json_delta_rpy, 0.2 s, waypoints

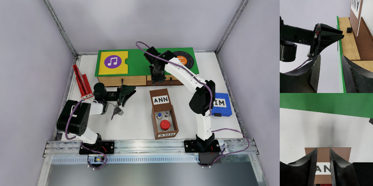R 345 -54 166, 30 5 -95, 12 -99 -1, 23. L 277 82 190, -3 -100 1, 6 -1 -100, 40. Camera -178 35 956, 50 1 -87, -1 -100 -2

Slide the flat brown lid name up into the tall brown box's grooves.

{"right": {"position": {"x": 12.8, "y": -5.6, "z": -37.5}, "rotation": {"roll": 0.0, "pitch": 0.3, "yaw": -0.2}, "grip": 0.24}, "left": {"position": {"x": 5.0, "y": -1.4, "z": -11.7}, "rotation": {"roll": 1.0, "pitch": 3.0, "yaw": -0.6}}}
